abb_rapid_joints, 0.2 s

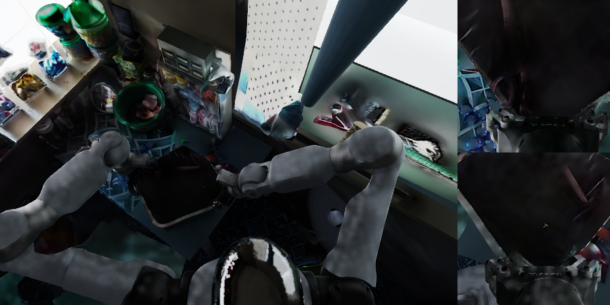R joints -136 -75 82 116 111 -23 14, 348 105 131, 14 46 -88, 96 -28 0, 95. L joints 117 18 -62 -104 -19 20 68, 395 375 136, 0 -8 -100, -100 8 -1, 98. Camera -3 34 1269, 42 1 -91, 0 -100 -1
T_ROB_R: MoveAbsJ [-136.0,-75.3,81.9,115.5,111.5,-23.5,14.0], vmax, fine, tool0;
T_ROB_R: g_MoveTo 95.1;
T_ROB_L: MoveAbsJ [116.8,17.7,-62.2,-103.6,-18.9,19.9,67.8], vmax, fine, tool0;
T_ROB_L: g_MoveTo 98.5;

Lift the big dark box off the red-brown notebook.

T_ROB_R: MoveAbsJ [-136.1,-76.2,84.1,115.9,111.5,-22.1,14.4], vmax, fine, tool0;
T_ROB_R: g_MoveTo 92.6;
T_ROB_L: MoveAbsJ [114.6,14.9,-61.6,-106.9,-17.6,20.7,69.2], vmax, fine, tool0;
T_ROB_L: g_MoveTo 93.2;
